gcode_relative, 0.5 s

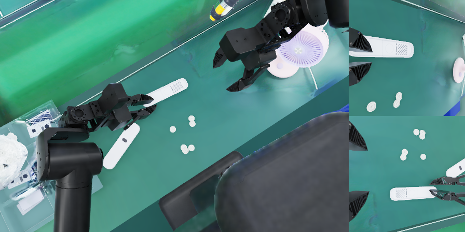R 290 -157 132, 4 42 -91, 100 -9 0, 62. L 360 35 20, -9 -77 -64, -99 12 0, 16. Camera 166 73 739, 17 -11 -98, -54 -84 0

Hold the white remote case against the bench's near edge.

T1 G91 G1 X0.0 Y0.0 Z0.0 A0.0 B0.0 C0.0 S61.8
T2 G91 G1 X-0.2 Y-0.3 Z-0.3 A0.5 B0.1 C0.4 S0.0
